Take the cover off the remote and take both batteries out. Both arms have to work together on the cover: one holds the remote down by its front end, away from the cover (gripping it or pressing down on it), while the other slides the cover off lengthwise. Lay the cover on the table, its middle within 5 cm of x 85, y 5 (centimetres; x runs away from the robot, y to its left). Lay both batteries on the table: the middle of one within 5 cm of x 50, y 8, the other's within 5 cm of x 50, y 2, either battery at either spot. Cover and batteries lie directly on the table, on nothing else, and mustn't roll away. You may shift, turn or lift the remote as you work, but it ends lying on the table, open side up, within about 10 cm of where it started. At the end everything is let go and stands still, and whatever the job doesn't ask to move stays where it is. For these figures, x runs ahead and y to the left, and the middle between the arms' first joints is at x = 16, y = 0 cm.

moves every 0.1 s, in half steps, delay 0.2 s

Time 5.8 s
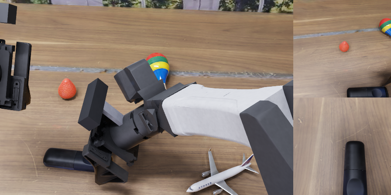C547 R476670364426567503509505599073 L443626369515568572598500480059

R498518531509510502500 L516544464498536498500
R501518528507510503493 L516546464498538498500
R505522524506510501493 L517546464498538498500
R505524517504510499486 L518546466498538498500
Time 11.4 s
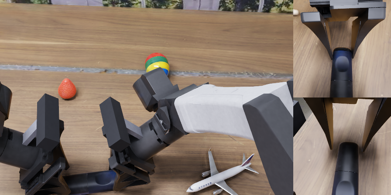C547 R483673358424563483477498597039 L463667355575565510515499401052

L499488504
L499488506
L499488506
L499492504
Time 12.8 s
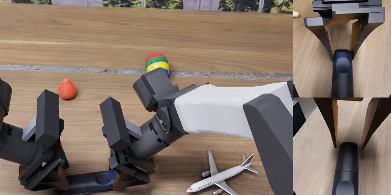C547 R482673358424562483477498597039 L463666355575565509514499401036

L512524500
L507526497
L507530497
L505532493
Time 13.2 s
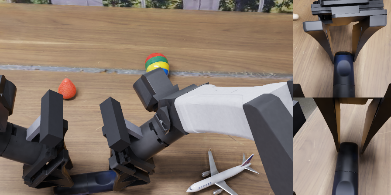C547 R482673358424562483477498597039 L464666356575565510513500401036

L505534493
L501530494
L499528494
L498526492
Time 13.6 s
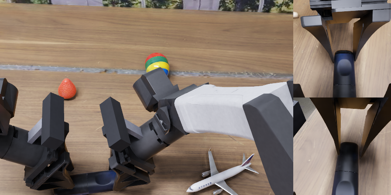C547 R482673358424562483477498597039 L465668356575565510513500401036

L497524493
L497522493
L497520494
L499520494
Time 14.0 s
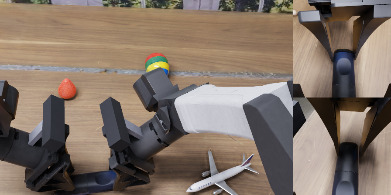C547 R482673358424562483477498597039 L465669356575565509513499401036

L499520494
L499516496
L497512496
L497512496
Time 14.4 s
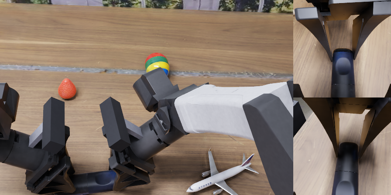C547 R482673358424562483477498597039 L465670356576565510513500401036

L495510497
L495510497
L495510497499498506500
L495510497499498506500
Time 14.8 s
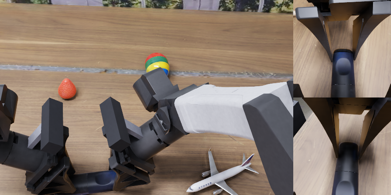C547 R482673358424562483477498597039 L465670356577563510513500401037

L493510497499498506500
L493508497497498507500
L493508497497498507500
L493508497497498507500
L493508497497500507500
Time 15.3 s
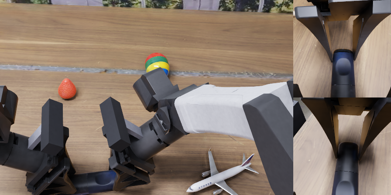C547 R482673358424562483477498597039 L465671356577563511513500401038

L493508497497500507500
L495506497
L495506497
L495506497
L495506497
L495506497
L495506497
L495506497
L495506497
L495506497
L498500498
L500494500
L500494500
L500494500
L500494498
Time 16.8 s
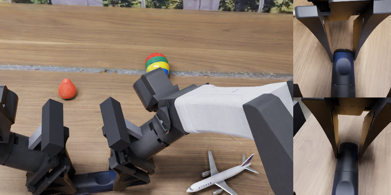C547 R482673358424562483477499597039 L465671356577563511514500401038

L500494498
L500494498
L500494498
L500494498
L500494498499500504495
L500494498499500504495
L500494498499500504495
L500494498498500502507
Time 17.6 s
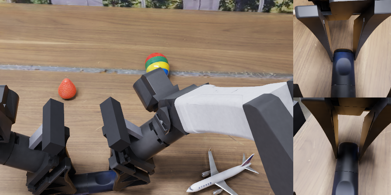C547 R482673358424562483477499597039 L465671356576564511514500401037

L500494498
L500494498
L500494498
L500494498
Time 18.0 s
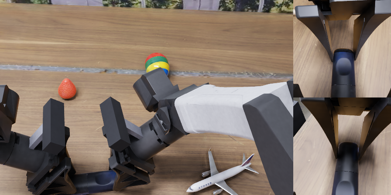C547 R482673358424562483477499597039 L465671356576564511514500401037

L500494498
L500494498
L500494498
L500494498
L500494498
L500494498
L500494498
L500494498
L500494498
L500494498
L500494498500500502514
L500496498500500502505
L500494498
L508488500501502496495
L508486500501502494500
L508486500501502494500
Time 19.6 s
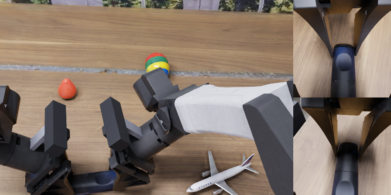C547 R482673358424562483477499597039 L464672356573567511514500401041

L508486500501500494500
L508486500501500494500
L506486501
L506488501
L506488501
L506488501
L504490501
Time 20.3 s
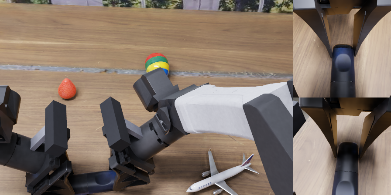C547 R482673358424562483477499597039 L464672355574567510514499401042

L502492502
L498496502
L498498502
L497500505
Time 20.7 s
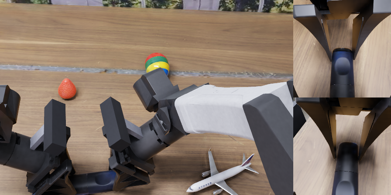C547 R482673358423562483477499597039 L465671355575565510514499401043

L497502505
L497502505
L497502505
L497502505
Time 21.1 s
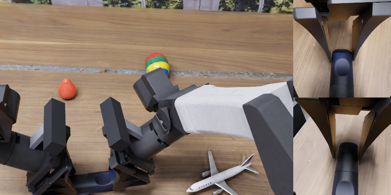C547 R482673358423562483477499597039 L465670355576565510514499401043

L497502505
L497502505
L497502505
L497504505
L497504505
L497506505
L497504505
L497504505
L499504504
L499504504
L499504504502502502495
L499504504502502502495
L499504504502502500495
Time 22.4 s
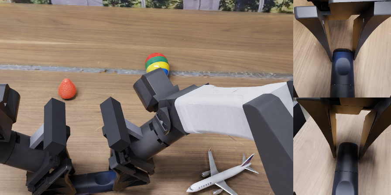C547 R482673358423562483477499597039 L465671355575565510514499401042

L500502502500502500495
L500502502500500500495
L500502502500500500495
L500502502500500500495
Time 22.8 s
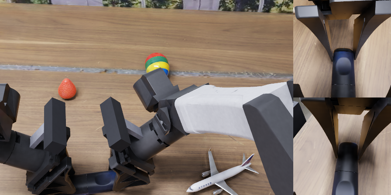C547 R482673358423562483477499597039 L465671355575566510514499401036

L500502502500500500495
L500502500500500500507
hold
hold
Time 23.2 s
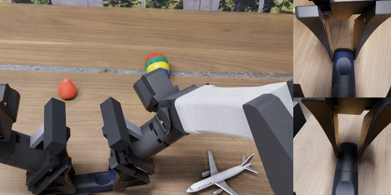C547 R482673358423562483477499597039 L465671356575565510514499401036

hold
R502504502 L496502499
R504504499 L489500498
R506506501 L481500498
R508506500 L479498496
R508506500 L479498496
R506506501 L477496494
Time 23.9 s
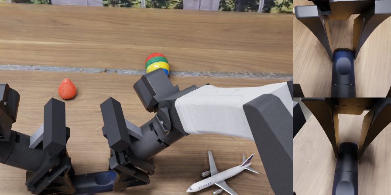C547 R482673358423562483477499597039 L465671356575565510514499401036

R506506499 L472496493
R508506498 L468496494
R506504499 L472496491
R504502497 L476496492
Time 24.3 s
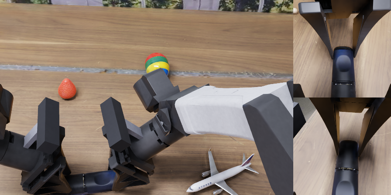C547 R482673358423561483477498597039 L463670356576564510514499401035

R504502497 L480496492
R504502499 L486498492
R504502499 L491498494
R504502499 L493500493
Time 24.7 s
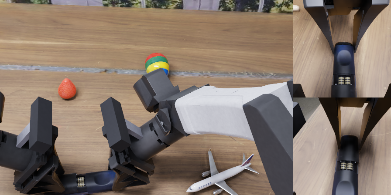C547 R482673358423561483477498597039 L460670355575565510514500401035

R504502499 L493500493
R504502499 L493500493
R504502499 L495500493
R504502499 L497500494
